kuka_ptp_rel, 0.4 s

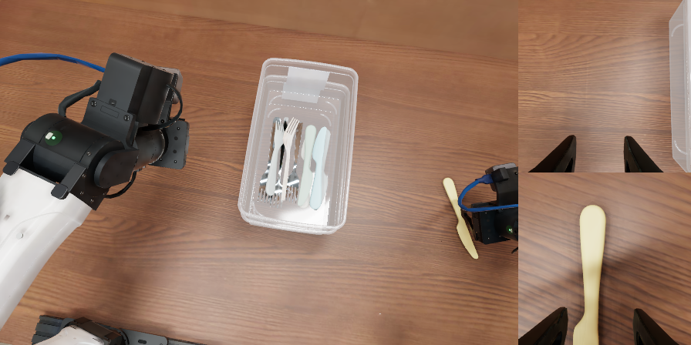R joints -28 106 65 -33 -17 -47, 358 -395 51, 38 12 -92, 34 -94 2, 43. L joints -14 84 79 -57 -8 -13, 347 181 226, 49 1 -87, 1 -100 0, 32. Camera 141 3 754, 30 5 -95, 17 -99 0

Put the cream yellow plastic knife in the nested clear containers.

R: PTP_REL {A1 0.66, A2 2.04, A3 -0.83, A4 3.05, A5 0.27, A6 0.70}
R: GRIP(43.6)
L: GRIP(32.3)
